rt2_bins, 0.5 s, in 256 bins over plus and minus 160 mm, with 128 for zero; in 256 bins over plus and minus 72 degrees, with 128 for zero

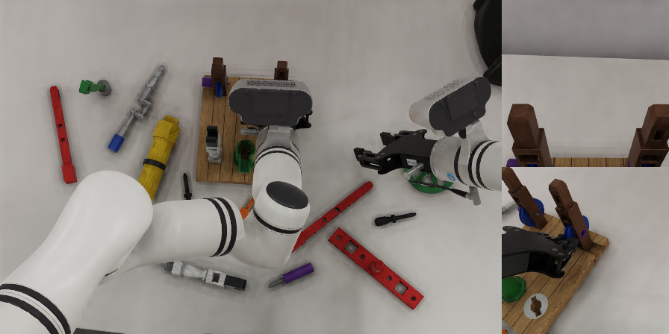R 427 -138 57, 31 51 -80, 62 -75 -24, 45. L 487 7 47, 70 2 -71, 3 -100 0, 8. Camera 105 10 1018, 27 3 -96, 10 -99 0

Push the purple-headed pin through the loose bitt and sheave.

0 109 144 137 115 167 81 139 128 128 128 128 128 128 255
